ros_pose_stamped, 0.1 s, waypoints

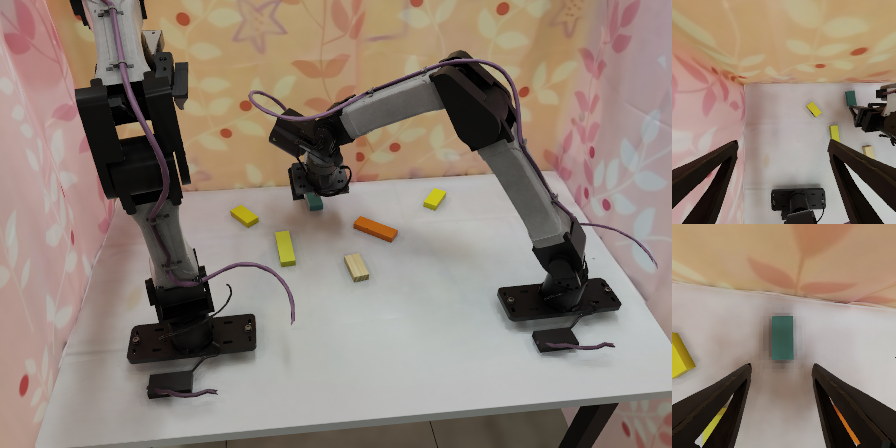R 330 75 55, 51 3 -86, 8 -100 1, 61. L 281 351 305, 46 -1 -89, -3 -100 0, 90. Camera -571 159 731, 76 -11 -64, -14 -99 0
right_pose: {position: {x: 0.3303, y: 0.0746, z: 0.0555}, orientation: {x: -0.963, y: -0.040, z: -0.265, w: 0.006}}
right_gripper: {position: 0.0607}
left_pose: {position: {x: 0.2807, y: 0.3512, z: 0.3046}, orientation: {x: 0.971, y: -0.015, z: 0.238, w: 0.002}}
left_gripper: {position: 0.0896}

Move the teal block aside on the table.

right_pose: {position: {x: 0.3421, y: 0.0765, z: 0.0306}, orientation: {x: -0.964, y: -0.041, z: -0.262, w: 0.007}}
right_gripper: {position: 0.0598}
